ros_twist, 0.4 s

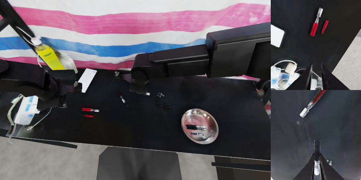R 484 2 80, 0 1 -100, 97 -24 0, 9. L 409 302 121, 0 0 -100, -97 -23 0, 17. Base. Camera 219 23 556, 50 0 -87, -1 -100 0

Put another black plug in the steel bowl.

right_twist: {linear: {x: -0.064, y: -0.094, z: 0.000}, angular: {x: 0.00, y: 0.00, z: 0.06}}
right_gripper: {position: 0.000}
left_twist: {linear: {x: 0.000, y: 0.000, z: 0.000}, angular: {x: 0.00, y: 0.00, z: 0.00}}
left_gripper: {position: 0.017}
cmd_vel: {linear: {x: 0.000, y: 0.000}, angular: {z: 0.003}}
